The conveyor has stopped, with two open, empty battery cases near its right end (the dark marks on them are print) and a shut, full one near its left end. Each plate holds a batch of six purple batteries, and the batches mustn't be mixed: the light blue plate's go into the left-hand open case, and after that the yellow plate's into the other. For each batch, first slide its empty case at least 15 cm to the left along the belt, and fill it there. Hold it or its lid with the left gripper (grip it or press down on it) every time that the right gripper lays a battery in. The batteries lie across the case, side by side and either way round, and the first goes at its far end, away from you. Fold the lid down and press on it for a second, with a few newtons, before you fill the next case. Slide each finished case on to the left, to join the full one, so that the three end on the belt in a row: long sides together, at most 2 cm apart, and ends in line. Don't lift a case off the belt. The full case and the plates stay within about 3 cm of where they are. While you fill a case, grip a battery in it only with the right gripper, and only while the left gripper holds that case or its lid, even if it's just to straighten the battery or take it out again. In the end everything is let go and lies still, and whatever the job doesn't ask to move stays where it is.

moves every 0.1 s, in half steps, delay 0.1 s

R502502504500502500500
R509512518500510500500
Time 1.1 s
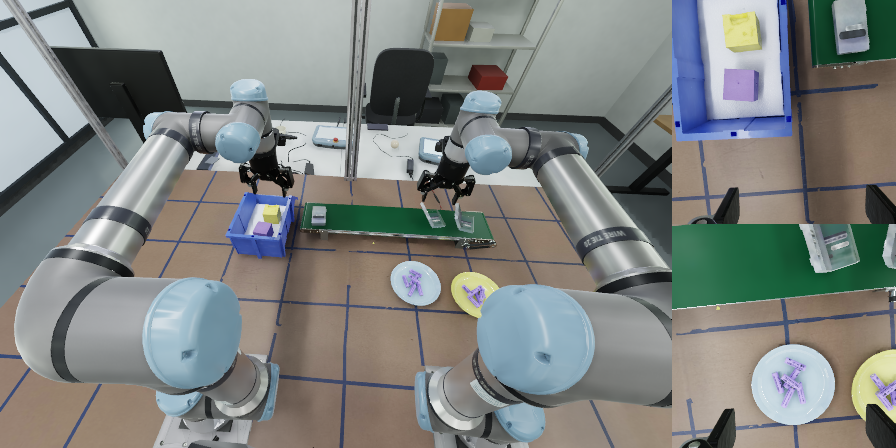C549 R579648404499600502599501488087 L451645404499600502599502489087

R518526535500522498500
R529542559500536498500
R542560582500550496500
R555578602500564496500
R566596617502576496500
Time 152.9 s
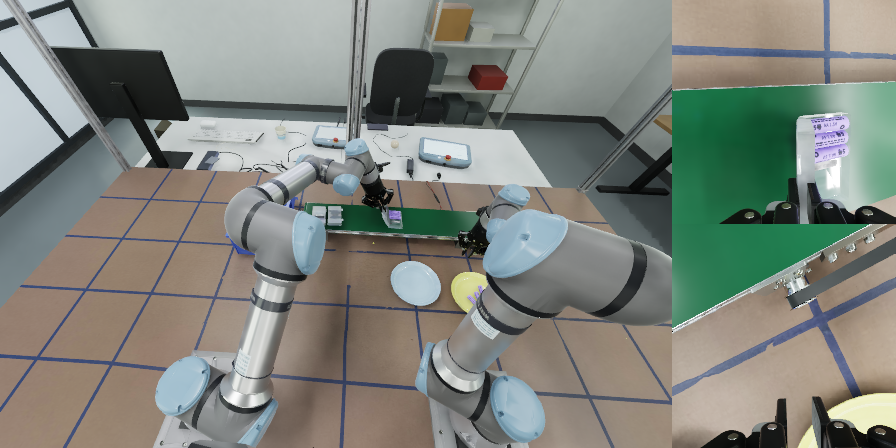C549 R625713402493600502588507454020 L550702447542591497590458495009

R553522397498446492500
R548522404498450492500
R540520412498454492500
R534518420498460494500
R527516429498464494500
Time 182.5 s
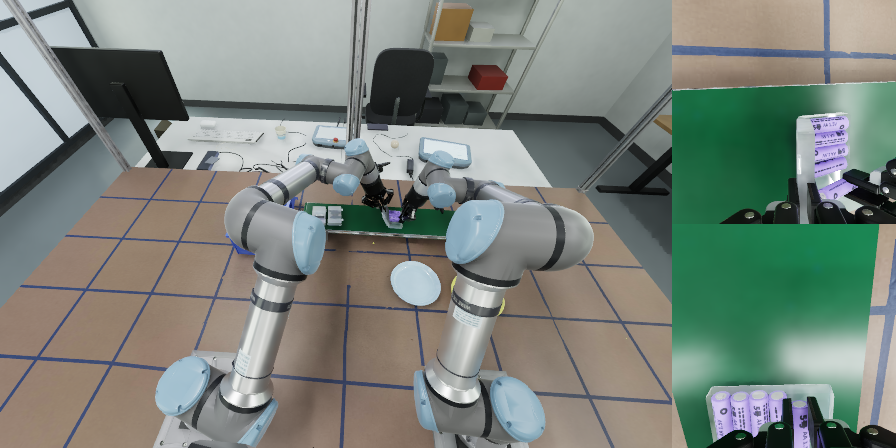C549 R568710441476597502494500400015 L550702447542591497590458495009

R502490498
R502480500
R500468500
R500458500
R500464502
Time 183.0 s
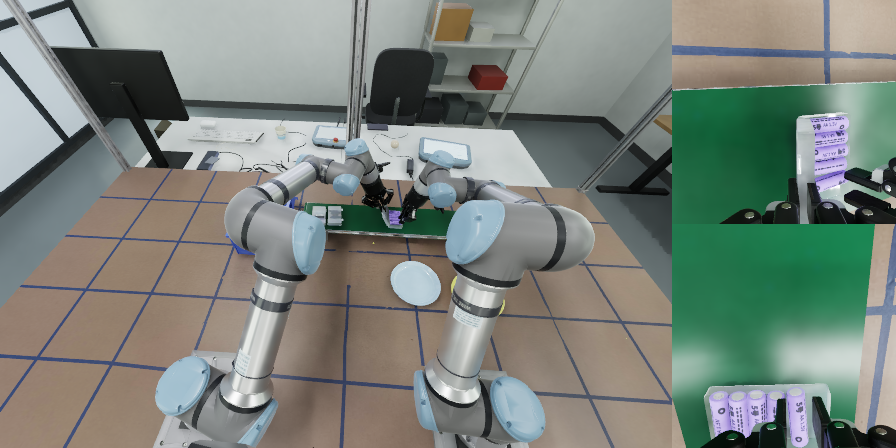C549 R568709440476597501494500400021 L550702447542591497590458495009

R500472502
R500482502
R500488502
R500490502
R500492502
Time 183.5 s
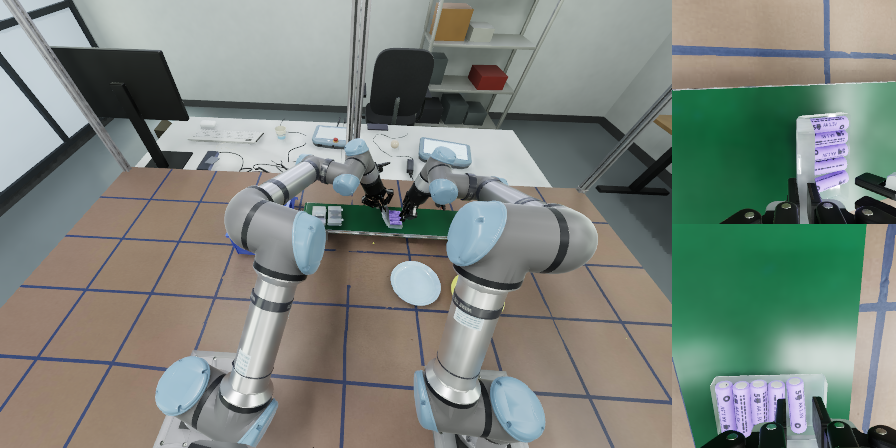C549 R568706440476597501494500400021 L550702447542591497590458495009

R500494502
R500496502
hold
hold
hold
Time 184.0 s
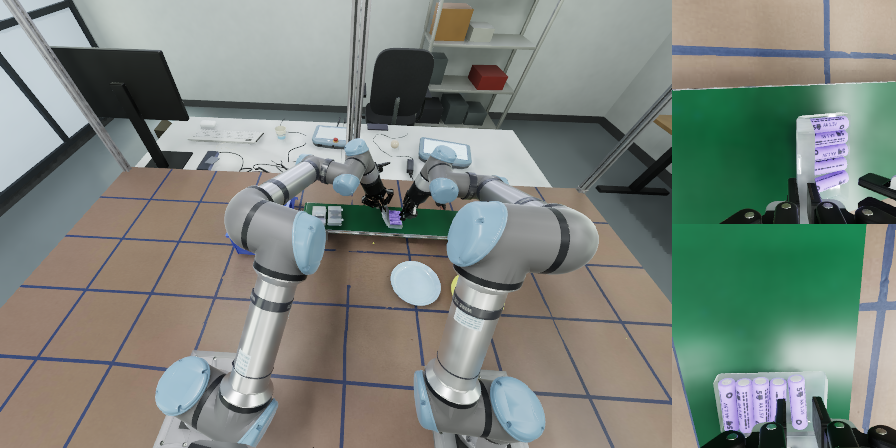C549 R568705440476597502494500400021 L550702447542591497590458495009

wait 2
R514502491498504500500
R551502472498514498500
R603504439496530494500
R661508396493548488500
R709514348491566484500
R674512368491556486500
R688520329491566484500
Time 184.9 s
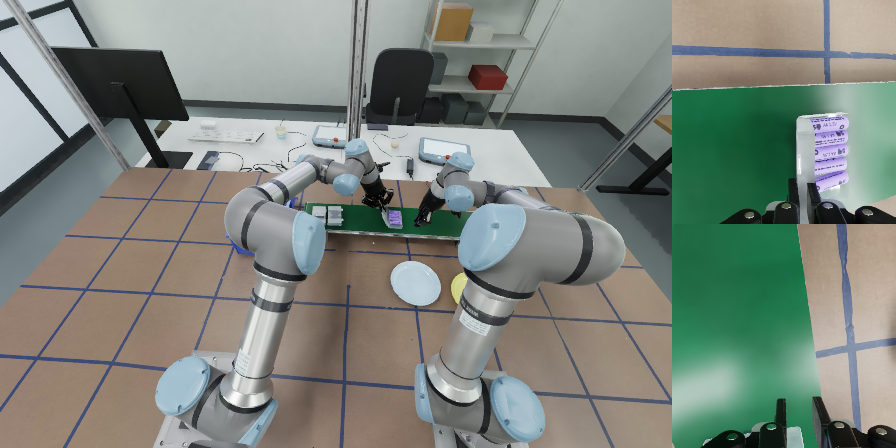C549 R585706430480598503477498403021 L550702447542591497590458495009

R689530295489574482500
R648526327491562486500
R648536293491570484500
R635546271489576484500
R603538315491560486500
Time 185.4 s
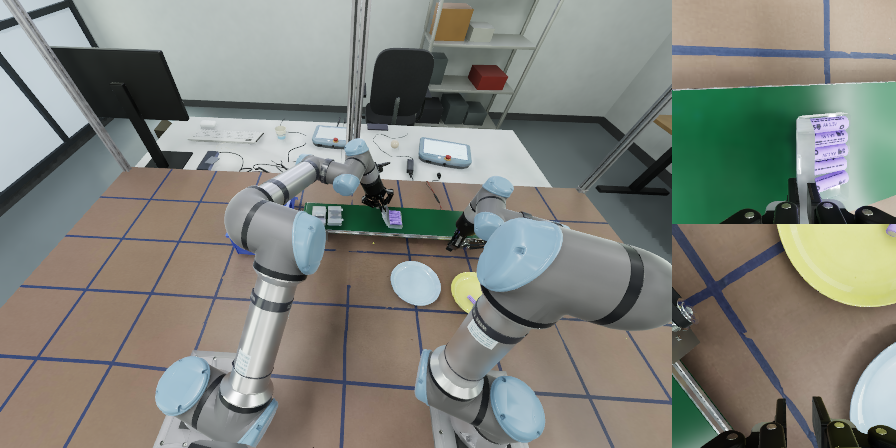C549 R609708407488599504448497415021 L550702447542591497590458495009

R591546300491564486500
R571548304491562486500
R555550313491558488500
R539542346494548490500
R523530395496534494500
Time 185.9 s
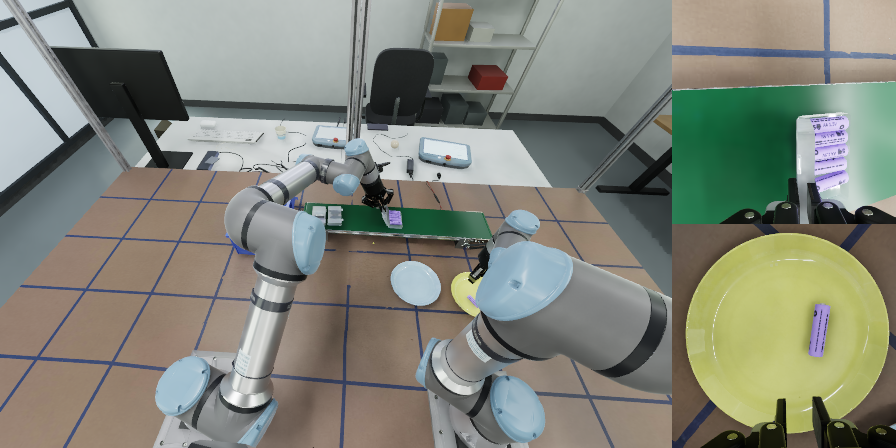C549 R625715376497600502422499437021 L550702447542591497590458495009

R511520437498520496500
R504512466498510498500
R501506484
R502504492
R500502496
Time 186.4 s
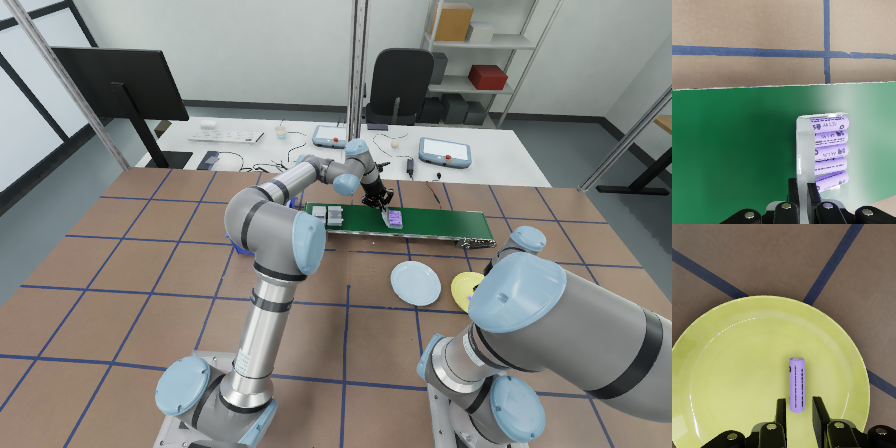C549 R627718364500600500414500448021 L550702447542591497590458495009

hold
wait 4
R500512500
R500522500498500498500
R500534498
R500542498494500496500
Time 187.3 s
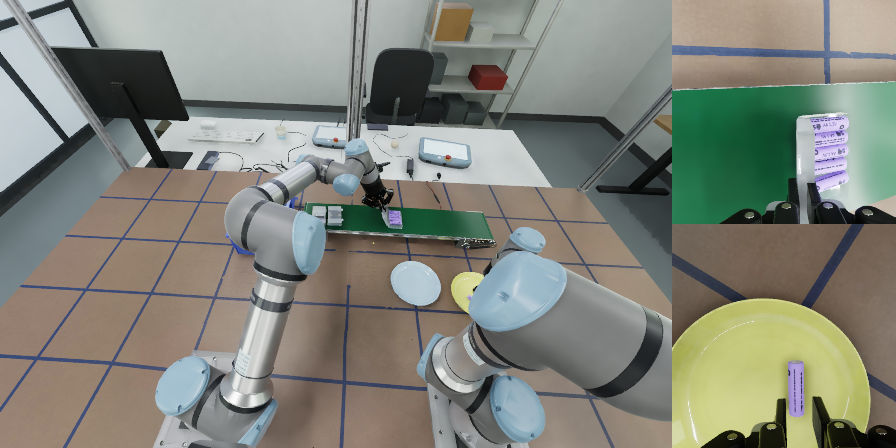C549 R628719363500600500414500449021 L550702447542591497590458495009

R500544498
R500546498
R500536498
R500534498
R500530498
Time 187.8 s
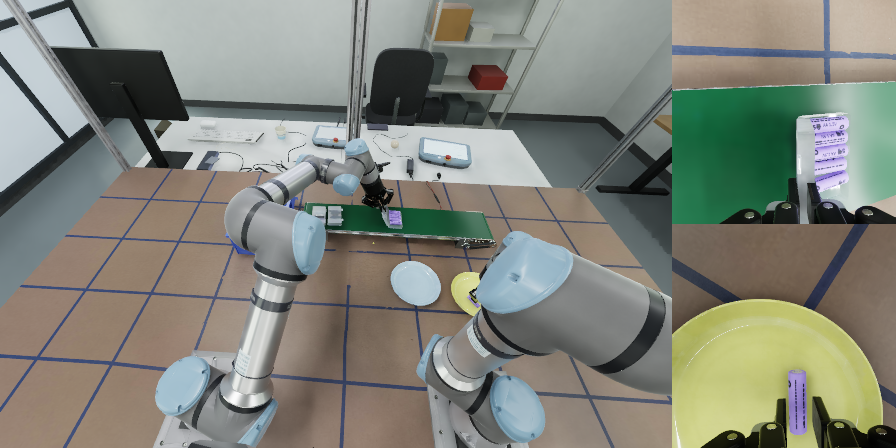C549 R628726363501600498414500449021 L550702447542591497590458495009

R500528498
R500526498
R500520500
R500516500
R500512500500500500478
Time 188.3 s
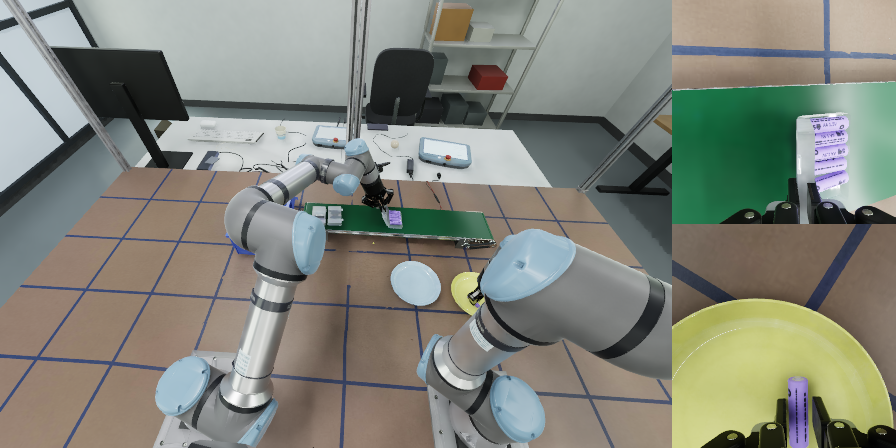C549 R628729363501600497414500449021 L550702447542591497590458495009

R500508500500500500478
R500504500500500500478
hold
R500500500500500500486
R500500500500500500486
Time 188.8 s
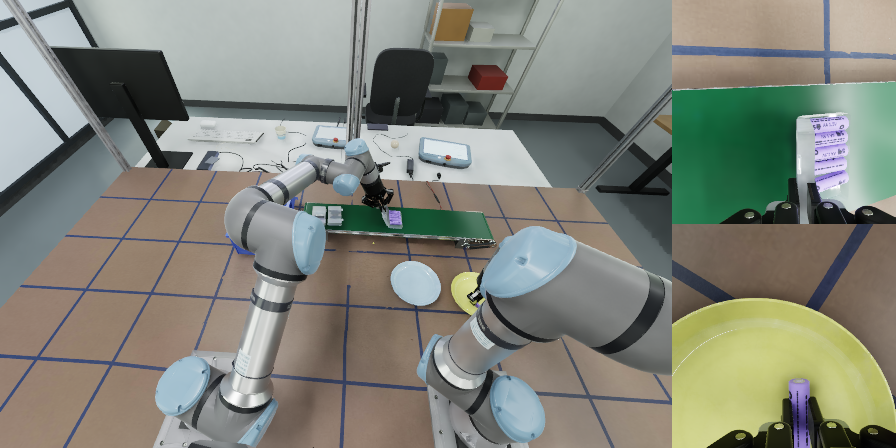C549 R628730363501600497414500449014 L550702447542591497590458495009

R500488500500500500486
R500476500
R500466500
R502456502
R502452502
R502450502
R500462502
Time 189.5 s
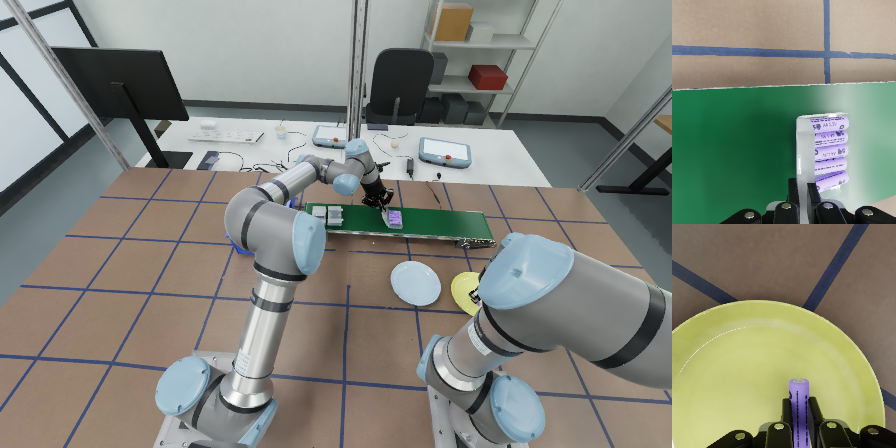C549 R627726363501600497414500449014 L550702447542591497590458495009

R500472502
R500484502
R502490502
R502494502
R502496502
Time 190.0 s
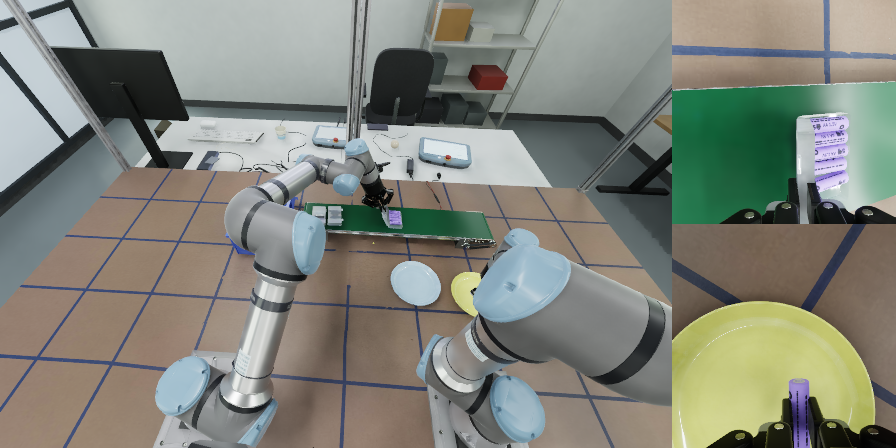C549 R627722363501600497414500449014 L550702447542591497590458495009

hold
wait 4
R496498510500496502490
R488488545502486504490
R472476593504470508490
R445462653509452512490
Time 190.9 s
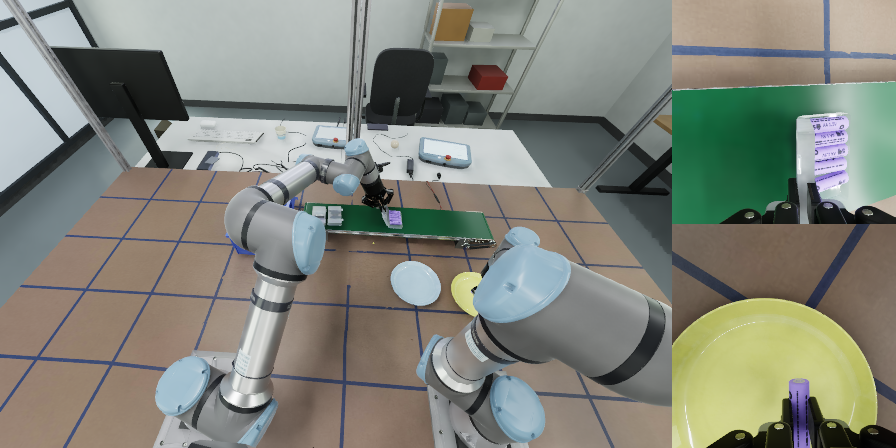C549 R628721364502600497415500448014 L550702447542591497590458495009

R412450706511434516490
R372442748513418519490
R387454704511434518490
R350454715511426520490
R314456719511422522490
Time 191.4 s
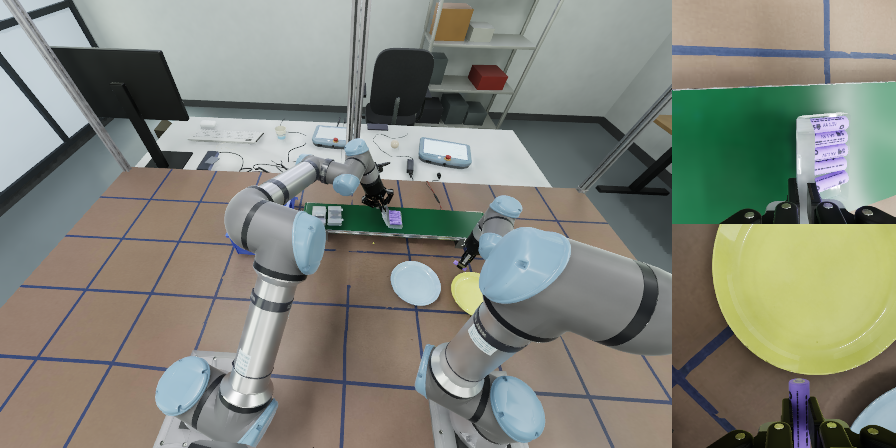C549 R616714393494600502436498423014 L550702447542591497590458495009

R342466674509436518490
R308466677511430520490
R288470666511430520490
R326478628509444516490
R315480617507444516490
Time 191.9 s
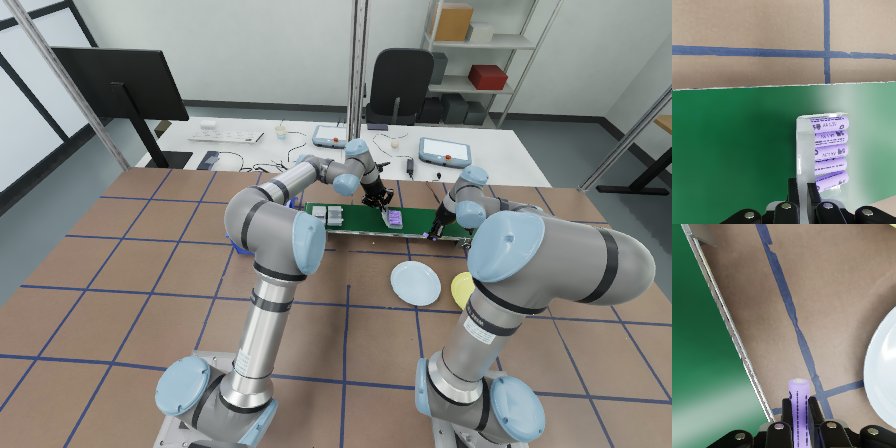C549 R593709419484599503465498407014 L550702447542591497590458495009

R326484596507452514490
R353488575505460512490
R392492551502472508490
R431496529502482506490
R463500514500490502490
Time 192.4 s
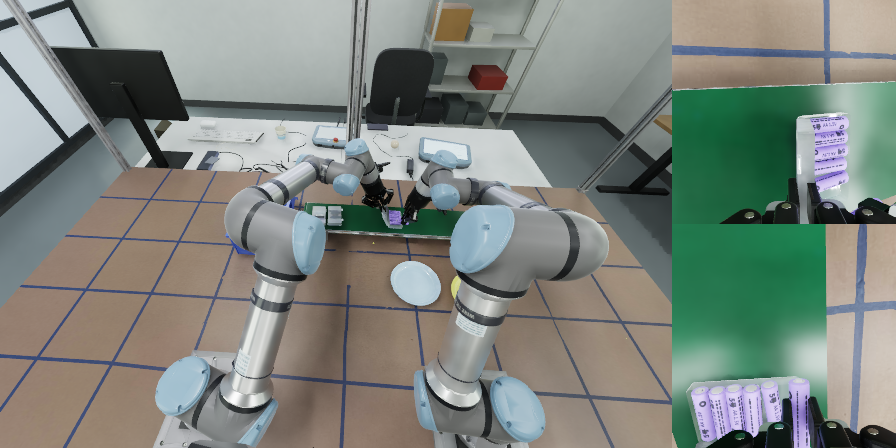C549 R569706435477597502490500401014 L550702447542591497590458495009

R480502507
R488502503
R492502500
R496502500
hold
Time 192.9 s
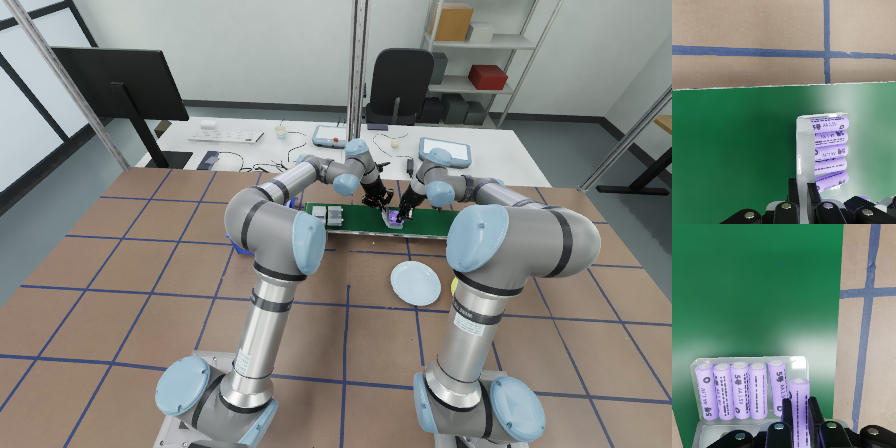C549 R564705437476597501494500400014 L550702447542591497590458495009

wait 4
R500510500
R498520500
R498522500
R498524500
R498524500
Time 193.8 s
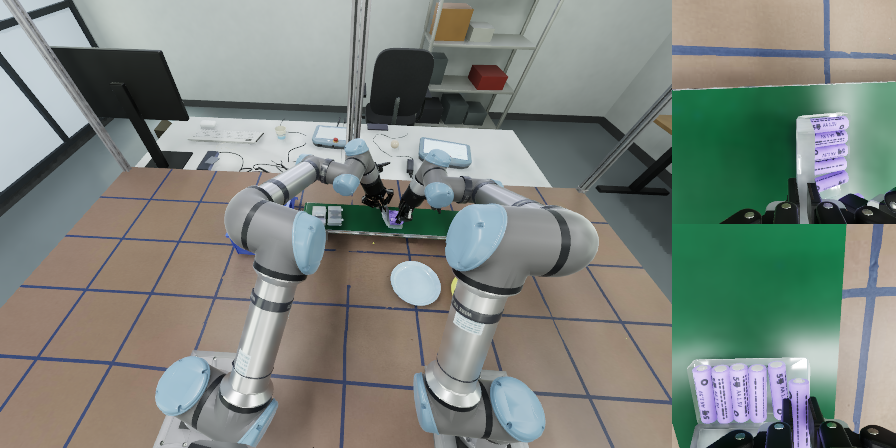C549 R564707437476597501494500400014 L550702447542591497590458495009

R498520498
R498518498
R500514498
R500512498
R500508500500500502514
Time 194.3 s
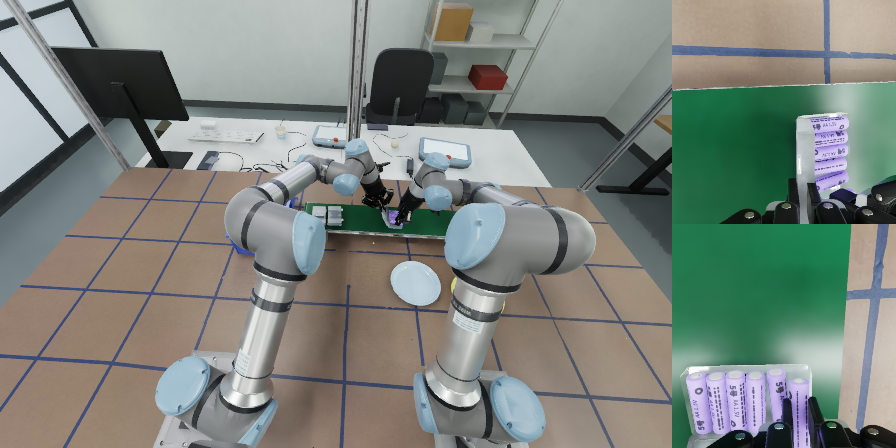C549 R564710437476597501494500400014 L550702447542591497590458495009

R500504500500500502507
R500502500500500502507
R500500500500500500507
R500490500
R500482500
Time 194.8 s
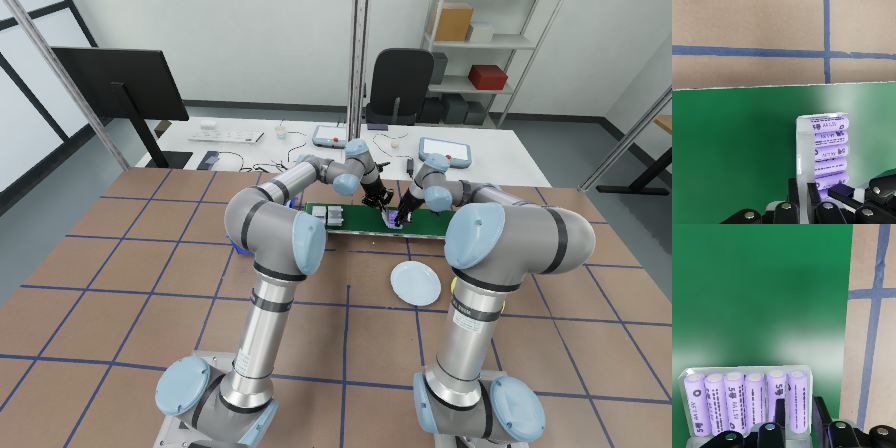C549 R563710437475597501494500400021 L550702447542591497590458495009

R500472500
R500462500
R500458500
R500456500
R500464500
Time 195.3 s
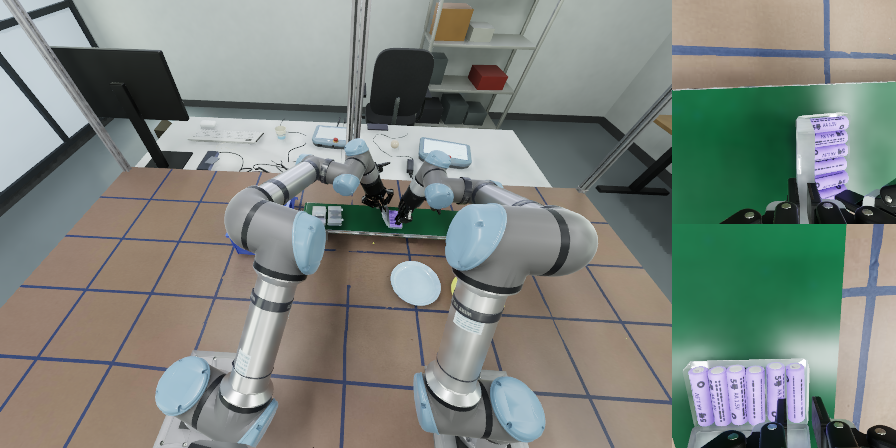C549 R563707437475597501494499400020 L550702447542591497590458495009

R500474502
R500482502
R500488502
R502492502
R502494500
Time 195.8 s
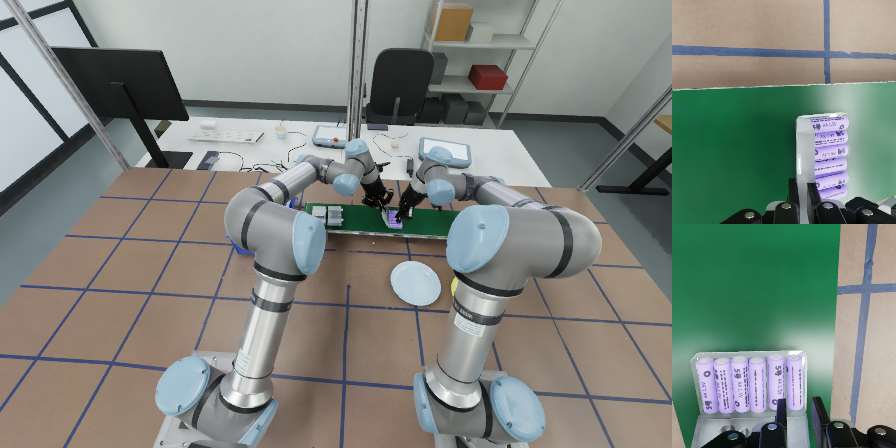C549 R563704437475597501494499400020 L550702447542591497590458495009

R502496500
hold
hold
hold
hold
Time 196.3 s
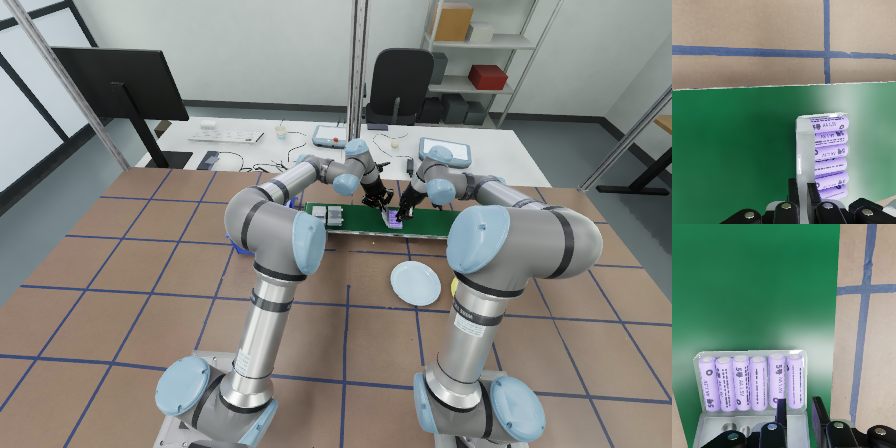C549 R564703437476597501494500400020 L550702447542591497590458495009

hold
R508496500
R518490499
R528484499
R534480498
R538476500 L502500500500500500531
R540476500 L506498500500500500531
R540474500 L516494499500500500531
R540476500 L524490499500500500531
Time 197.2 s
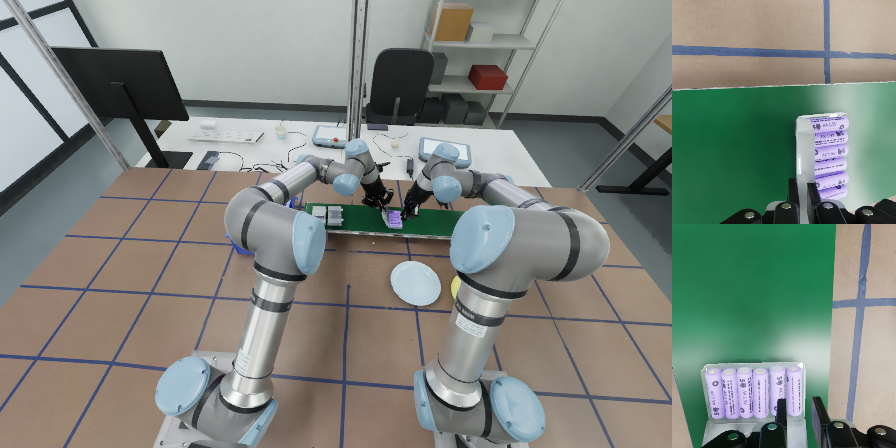C549 R569700436476597501494500400020 L550702448542591497590458495014

R540474498 L534488496500500500521
R540474498 L538486496500500500506
R540474498500500498540 L542488496
R540472500500500494540 L542490496
R540472500500500490540 L544494496
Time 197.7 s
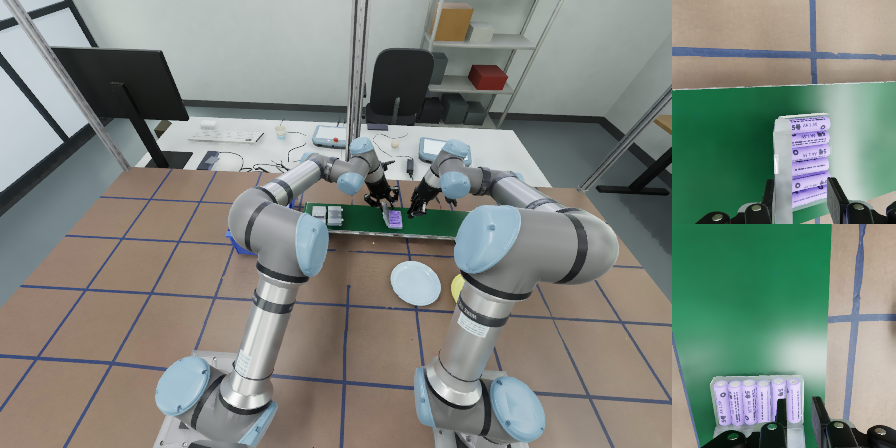C549 R574697436476597501494500400020 L554700447542591498590458494040

R540472500499500486540 L544496496
R540470500499500484540 L546500496
R540470500499500482538 L546504496
R540470498499500482527 L546510496
R538470498499500482527 L544514498
